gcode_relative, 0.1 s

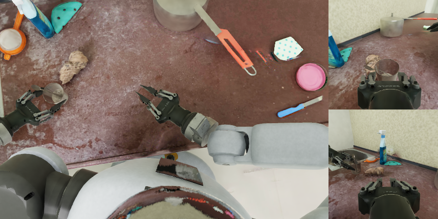R 272 148 141, 34 89 -31, 93 -36 0, 21. L 203 401 78, 77 -41 -50, -47 -88 -1, 61. Camera 96 27 1003, 16 5 -99, 27 -96 0

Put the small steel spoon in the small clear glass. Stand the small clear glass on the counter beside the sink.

T1 G91 G1 X0.0 Y0.0 Z0.0 A0.0 B0.0 C0.0 S21.9
T2 G91 G1 X-6.6 Y14.5 Z-6.8 A-0.1 B0.0 C1.3 S48.3
